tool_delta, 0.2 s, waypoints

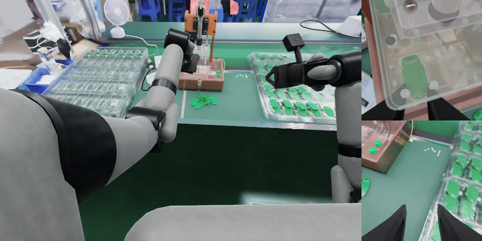R 302 340 518, -20 59 78, 97 0 26, 36. L 30 390 669, 29 72 63, 92 -2 -40, 24. Base. Camera 483, -2 72 69, 100 3 0

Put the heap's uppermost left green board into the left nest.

R501501500500500500501 L500500500500500500490 B500500500
